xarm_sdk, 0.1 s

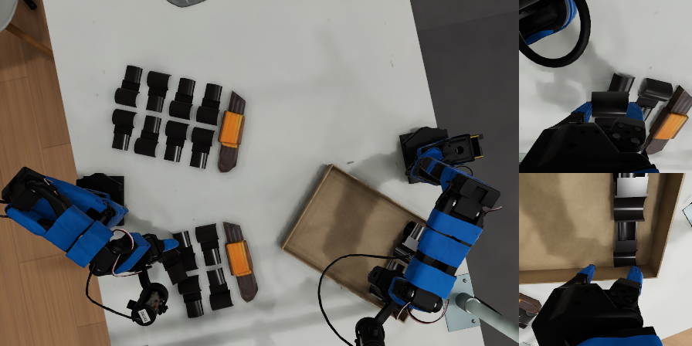R -214 -182 73, -12 8 -99, -66 -75 2, 49. L -105 208 55, -18 -16 -97, 33 -94 9, 41. Camera 1 4 710, 2 0 -100, -14 -99 -1
right.set_servo_cartesian([-213.7, -182.5, 72.9, 178.7, 8.2, -41.7])
right.set_gripper_position(365)
left.set_servo_cartesian([-105.0, 208.1, 54.9, 174.8, 12.8, 18.2])
left.set_gripper_position(307)

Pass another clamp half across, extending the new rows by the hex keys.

right.set_servo_cartesian([-222.3, -207.2, 62.5, 179.7, 2.1, -37.3])
right.set_gripper_position(364)
left.set_servo_cartesian([-101.9, 233.0, 47.4, 178.1, 4.1, 9.6])
left.set_gripper_position(132)
